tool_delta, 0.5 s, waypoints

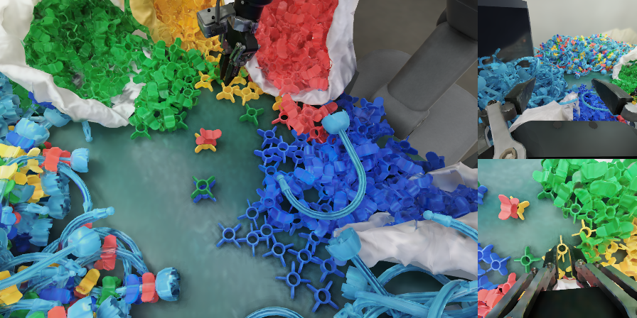R -36 485 431, -30 94 -17, -49 0 87, 20. L 417 154 102, -87 26 -41, -43 -2 90, 88. Camera 541, -1 89 45, 100 2 0

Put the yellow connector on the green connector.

R502500544499500500501
